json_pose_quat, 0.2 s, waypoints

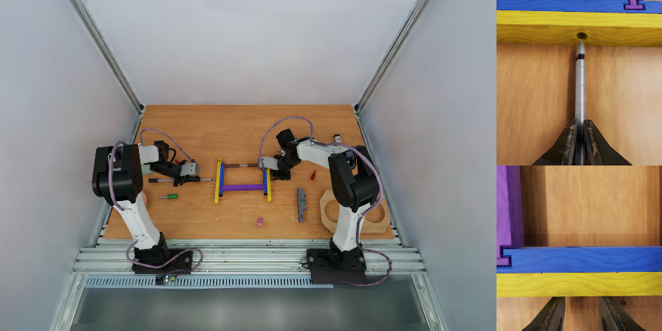R 332 -101 23, 1 37 -93, 100 -1 1, 25. L 320 221 17, 1 -71 -70, -100 -1 0, 7. Camera -107 4 858, 51 0 -86, 0 -100 0
{"right": {"position": [0.332, -0.101, 0.023], "rotation": [0.131, -0.696, -0.692, -0.138], "gripper": 0.025}, "left": {"position": [0.320, 0.221, 0.017], "rotation": [0.271, 0.657, -0.648, 0.275], "gripper": 0.007}}

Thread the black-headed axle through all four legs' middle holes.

{"right": {"position": [0.328, -0.101, 0.016], "rotation": [0.136, -0.700, -0.688, -0.134], "gripper": 0.024}, "left": {"position": [0.319, 0.220, 0.019], "rotation": [0.267, 0.658, -0.647, 0.276], "gripper": 0.000}}
